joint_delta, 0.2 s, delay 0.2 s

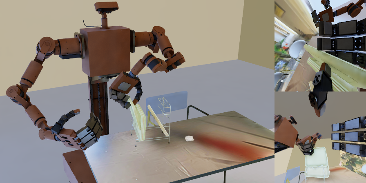R joints 119 -53 -142 -63 -142 37 -50, 494 -340 282, -52 62 59, -43 -79 45, 57, tips -135 -48 135, -157 -114 132, -135 -143 130, -112 -169 117. L joints -150 -100 -44 62 -78 -105 -56, 407 -18 242, 91 -6 -41, -18 -95 -27, 0, tips -140 71 116, -116 87 109, -68 86 95, -46 109 84. Camera 1903 -788 939, -83 45 -34, 48 88 0

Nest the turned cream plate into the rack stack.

R502497496509499508501499t500500500i500500500m501500500r500500500 L499445545419558524513500t500500500i500500501m500500500r500500500
